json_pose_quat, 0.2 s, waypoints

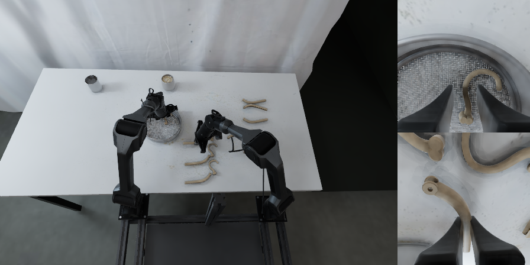R 300 36 31, -2 33 -94, -99 -11 -2, 11. L 446 217 27, 23 -1 -97, 31 -95 9, 27. Camera -165 25 1021, 47 0 -89, 3 -100 1
{"right": {"position": [0.300, 0.036, 0.031], "rotation": [0.118, -0.735, 0.657, 0.118], "gripper": 0.011}, "left": {"position": [0.446, 0.217, 0.027], "rotation": [0.026, 0.980, 0.162, 0.111], "gripper": 0.027}}

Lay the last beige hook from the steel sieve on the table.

{"right": {"position": [0.297, 0.031, 0.019], "rotation": [0.104, -0.737, 0.657, 0.119], "gripper": 0.000}, "left": {"position": [0.446, 0.215, 0.015], "rotation": [0.027, 0.982, 0.154, 0.109], "gripper": 0.020}}
